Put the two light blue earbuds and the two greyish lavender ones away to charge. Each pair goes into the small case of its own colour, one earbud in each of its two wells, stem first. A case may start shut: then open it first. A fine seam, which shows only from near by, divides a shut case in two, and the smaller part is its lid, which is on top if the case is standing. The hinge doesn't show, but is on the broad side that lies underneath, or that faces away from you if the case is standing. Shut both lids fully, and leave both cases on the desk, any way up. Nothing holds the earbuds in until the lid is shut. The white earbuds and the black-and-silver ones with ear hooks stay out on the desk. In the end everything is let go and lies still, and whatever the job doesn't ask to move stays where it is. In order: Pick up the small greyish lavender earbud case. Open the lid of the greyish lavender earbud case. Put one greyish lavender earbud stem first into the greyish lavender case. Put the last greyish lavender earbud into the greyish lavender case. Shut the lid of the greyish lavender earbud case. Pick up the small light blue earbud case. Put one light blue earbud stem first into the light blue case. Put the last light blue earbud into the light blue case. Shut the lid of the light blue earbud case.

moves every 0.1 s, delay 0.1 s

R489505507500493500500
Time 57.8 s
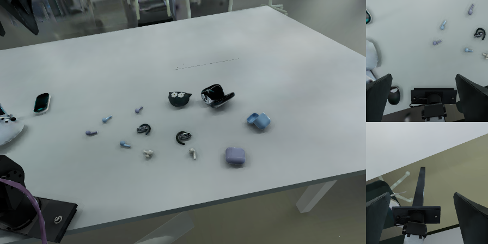C544 R625530317509589544597501477087 L409531364510590543598499480087

R479511514500486499500
R458520523500474498500
R442525528501465497500
R430528524501460497500
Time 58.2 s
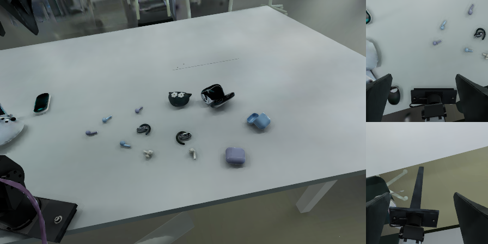C544 R615537324501590544600499499087 L409531364510590543598499480087

R426528519502459498500
R425529514503459498500
R425529511503460499500
R425531508503462499500
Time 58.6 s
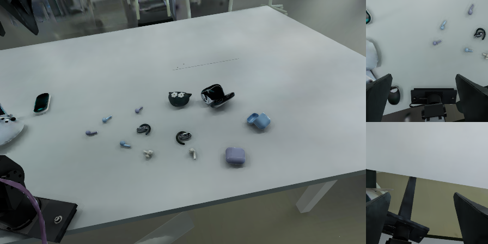C544 R590548331484590541590496543087 L409531364510590543598499480087

R424533508502463499500
R424538506501465499500
R425540505500467499500
R426540499500469499500
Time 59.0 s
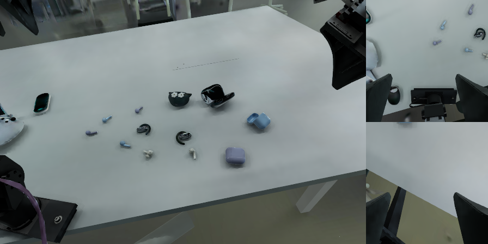C544 R565560334471589535567493574087 L409531364510590543598499480087

R426540495501470499500
R427541486501470500500
R429542481501470500500
R434543474500472500500
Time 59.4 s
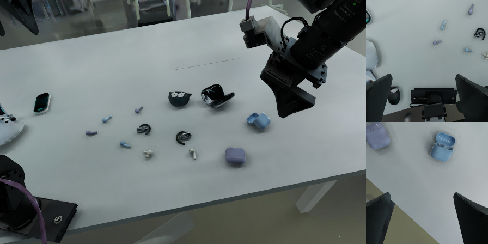C544 R540574332462589526540491591087 L409531364510590543598499480087

R437544471500473499500
R459542478496481497500
R479540487494489496500
R492524496496495498500
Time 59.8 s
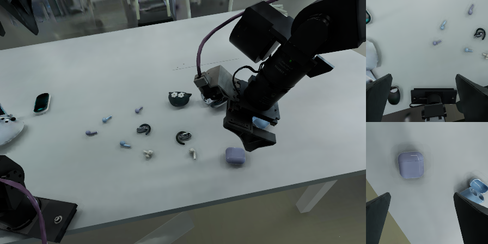C544 R526589324462591513519494598087 L409531364510590543598499480087

R494509500
R494500501
R494499501
R495499501
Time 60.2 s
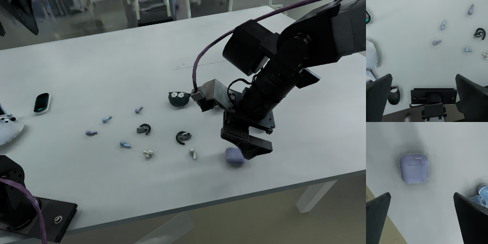C544 R525592325462592512518494598087 L409531364510590543598499480087

R496499500
R497500500
R498500500
hold
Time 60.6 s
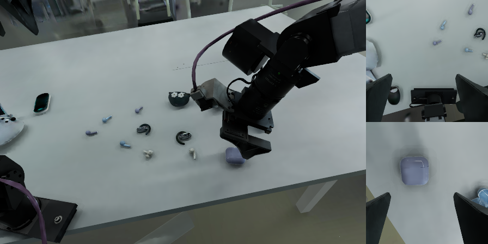C544 R525591325461591512517495598087 L409531364510590543598499480087

hold
hold
R497505498499500499500
R494510495497500498500
R493515493496500497500
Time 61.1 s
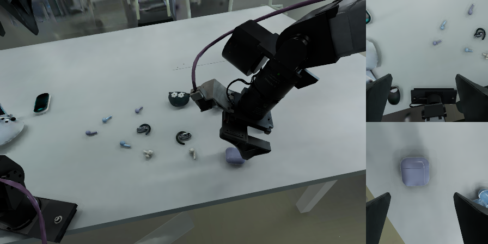C544 R525593324462592510516496599087 L409531364510590543598499480087

R490515493496500497500
R490512496497500498500
R491509500498501499500
R491507502499501499500
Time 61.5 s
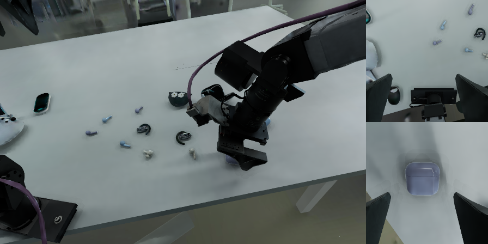C544 R524601322467594504515501599087 L409531364510590543598499480087

R490506503499501500500
R490505503499501500500
R490504503500500500500
R491501502
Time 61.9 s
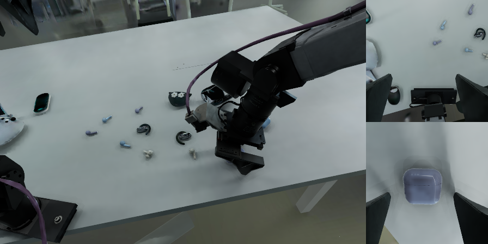C544 R524604322468595503515502599087 L409531364510590543598499480087

R493501501
R494501500
R494500500
R494501500
R494501500
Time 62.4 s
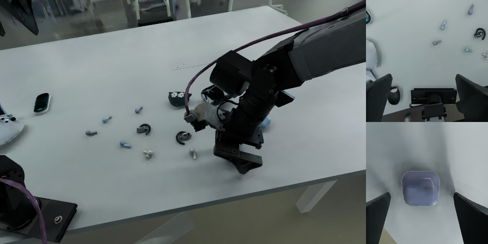C544 R523604323468595503515502599087 L409531364510590543598499480087

R495500499
R497500499
hold
hold
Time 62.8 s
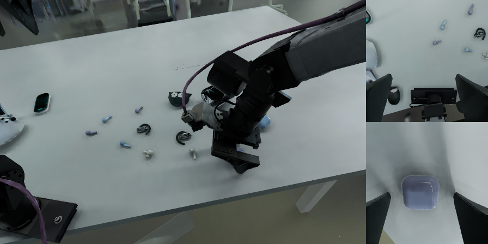C544 R522604323468595504515501599087 L409531364510590543598499480087

hold
hold
R500500499499500500460
R500501498499500500460
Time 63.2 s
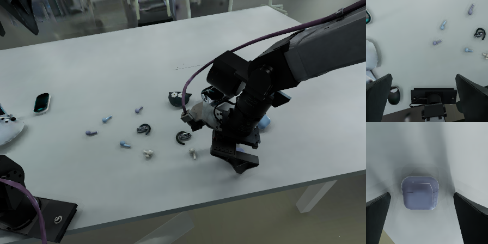C544 R522604323468595504515501599070 L409531364510590543598499480087

R501500498499500500460
R501500498499500500480
R502500498499500499483
R502500498499500499483
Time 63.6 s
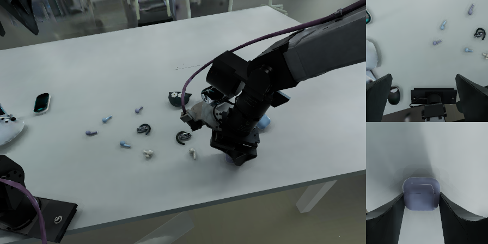C544 R521604323467595503515502599046 L409531364510590543598499480087

R501500499500500500483
R500488500502500502490 L510506506502500495500
R501476499504500504490 L519512512503499490500
R485465510508505511490 L538523515504499481492
R469455521512509517490 L557527515505499472492
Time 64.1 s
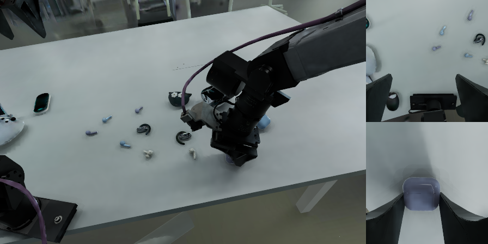C544 R521603323467594504516502599046 L412537370514587547598495480084

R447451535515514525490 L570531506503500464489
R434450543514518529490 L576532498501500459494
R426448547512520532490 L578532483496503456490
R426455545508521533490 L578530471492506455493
